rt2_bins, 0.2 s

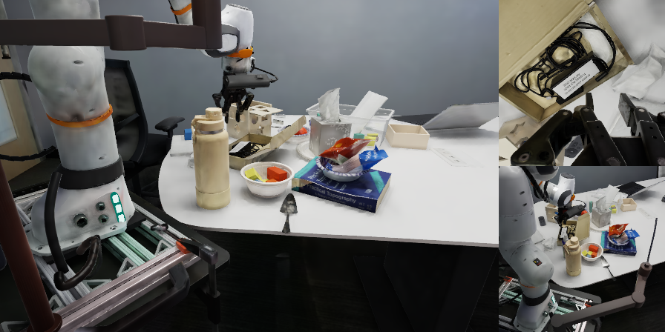R 498 81 160, 9 20 -98, -90 44 1, 35. Camera -233 -663 442, 68 62 -40, 67 -74 0

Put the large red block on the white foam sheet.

0 127 112 131 126 130 131 151
